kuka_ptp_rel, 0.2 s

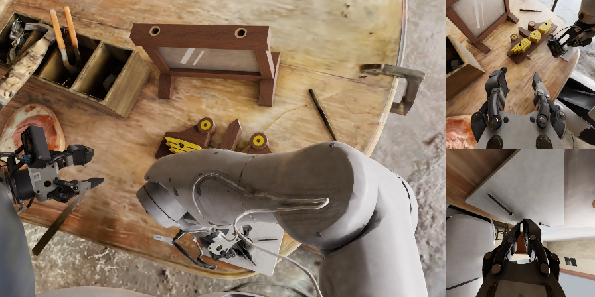R joints 2 -103 -39 -77 24 30 72, 219 10 15, -23 -34 -91, 84 -55 0, 4. L joints 13 8 31 -111 44 -19 26, 296 316 133, 56 -67 -49, -77 -64 0, 49. Camera 179 -161 851, 26 30 -92, 27 -94 -23

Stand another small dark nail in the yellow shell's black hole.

R: PTP_REL {A1 1.73, A2 0.43, A3 0.90, A4 -1.74, A5 0.59, A6 0.63, A7 0.60}
R: GRIP(0.0)
L: GRIP(50.0)
